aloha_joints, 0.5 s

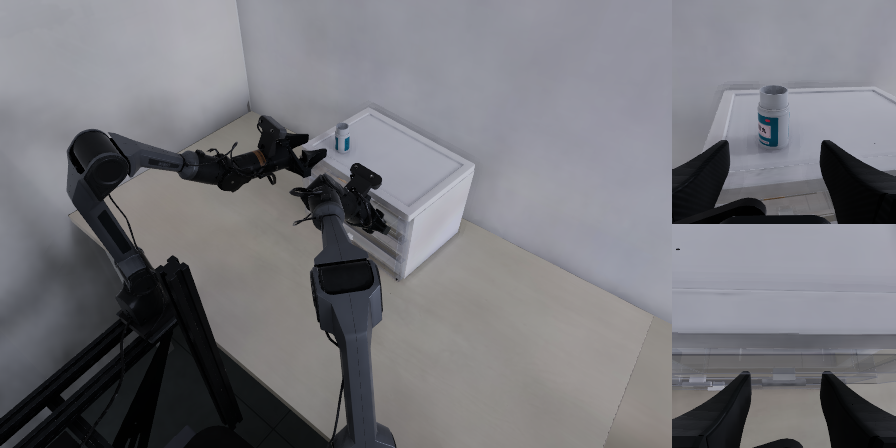R joints 42 121 -102 -41 58 73, 425 2 180, 66 -11 -75, -13 -99 3, 47. L joints -17 87 -43 2 -32 -1, 440 191 283, 96 -24 -13, -24 -97 0, 63. Camera -213 -412 951, 54 44 -72, 63 -77 0
[-0.293, 1.521, -0.749, 0.034, -0.559, -0.016, 0.64, 0.728, 2.103, -1.772, -0.724, 1.006, 1.277, 0.48]

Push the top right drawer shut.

[-0.292, 1.515, -0.747, 0.037, -0.560, -0.018, 0.65, 0.705, 2.127, -1.805, -0.724, 0.983, 1.251, 0.49]
